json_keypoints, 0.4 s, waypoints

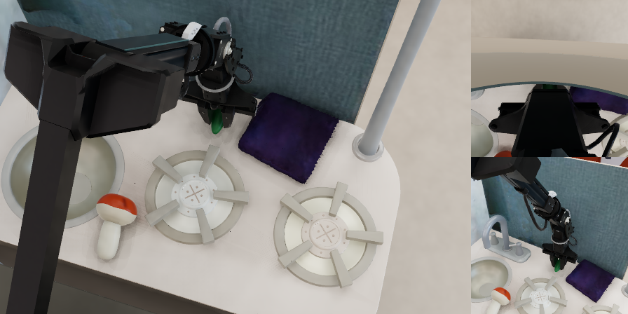R 391 -52 34, 5 -1 -100, -2 -100 1, 19. Camera 12 -168 721, 42 10 -90, 24 -97 0
{"arm": {"points": [384.5, -51.2, 154.2, 391.3, -33.1, 34.2, 390.6, -71.7, 34.5]}}

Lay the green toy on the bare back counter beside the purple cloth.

{"arm": {"points": [385.8, -48.1, 145.6, 392.3, -39.3, 25.7, 391.8, -59.3, 25.8]}}
